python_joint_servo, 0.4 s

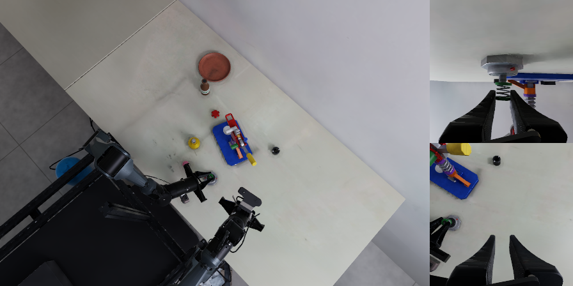R joints 7 59 -49 3 58 -6, 237 -265 222, 46 9 -88, 21 -98 1, 20. L joints -81 123 -58 95 50 33, 231 -81 54, 83 -25 -49, 28 96 -2, 21. Camera 105 -255 1337, 18 20 -96, 73 -68 0
right.servo_j([0.127, 1.030, -0.850, 0.049, 1.008, -0.106])
right.gripper.move(0.020)
left.servo_j([-1.420, 2.150, -1.007, 1.652, 0.880, 0.580])
left.gripper.move(0.021)

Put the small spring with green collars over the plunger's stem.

right.gripper.move(0.019)
left.servo_j([-1.421, 2.183, -1.008, 1.679, 0.883, 0.531])
left.gripper.move(0.018)
